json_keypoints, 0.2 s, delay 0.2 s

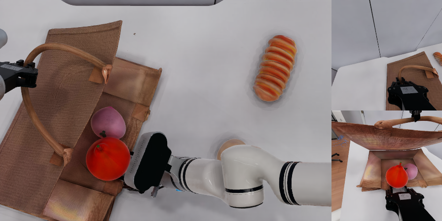R 324 128 31, 24 57 -78, 94 -35 3, 45. L 470 307 193, 58 -15 -80, -26 -97 0, 13. Camera 103 58 1043, 32 0 -95, 0 -100 0
{"right": {"points": [295.9, 59.0, 125.3, 293.8, 139.1, 30.3, 354.6, 116.8, 32.2]}, "left": {"points": [400.5, 325.4, 289.2, 465.3, 290.9, 192.9, 473.8, 323.2, 192.8]}}

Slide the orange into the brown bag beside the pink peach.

{"right": {"points": [297.6, 80.2, 125.5, 297.2, 161.1, 31.2, 357.6, 138.8, 33.8]}, "left": {"points": [400.5, 325.6, 289.2, 466.9, 297.5, 192.8, 472.1, 316.8, 192.7]}}
